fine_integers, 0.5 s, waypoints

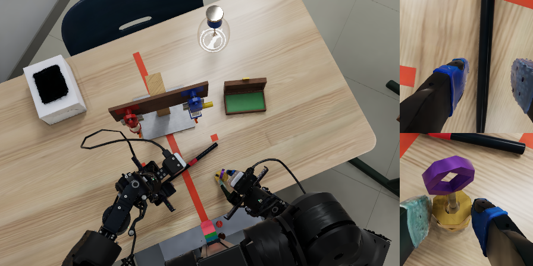R 172 -94 45, 75 38 -54, 46 -89 2, 25. L 225 54 55, 9 -33 -94, -97 -26 0, 29. Camera 76 21 1105, 21 -9 -97, -39 -92 0
17191,-9422,4515,-25073,-6289,-13824,2475,22510,5397,5515,23049,-17664,4103,2876

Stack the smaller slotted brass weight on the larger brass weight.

17809,-9182,4324,-25075,-6334,-13738,1022,22516,5397,5523,23035,-17693,4106,3016
